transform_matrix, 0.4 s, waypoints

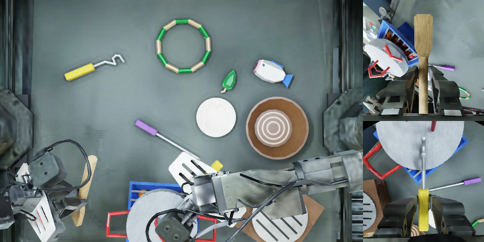R -111 -46 176, -12 11 -99, 69 72 -1, 17. L -138 201 171, -5 -60 -79, 70 55 -46, 17. Camera -2 -3 844, 3 -1 -100, 0 -100 1
right matrix: -0.712 0.691 -0.123 -0.111 0.683 0.722 0.108 -0.046 0.163 -0.007 -0.987 0.176; gripper: 0.017
left matrix: -0.710 0.702 -0.047 -0.138 0.580 0.546 -0.605 0.201 -0.399 -0.457 -0.795 0.171; gripper: 0.017

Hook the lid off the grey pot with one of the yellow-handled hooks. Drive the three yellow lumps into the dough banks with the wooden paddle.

right matrix: -0.712 0.691 -0.124 -0.114 0.682 0.723 0.110 -0.048 0.166 -0.007 -0.986 0.177; gripper: 0.000
left matrix: -0.480 0.876 -0.043 -0.139 0.602 0.293 -0.743 0.189 -0.638 -0.383 -0.668 0.221; gripper: 0.000
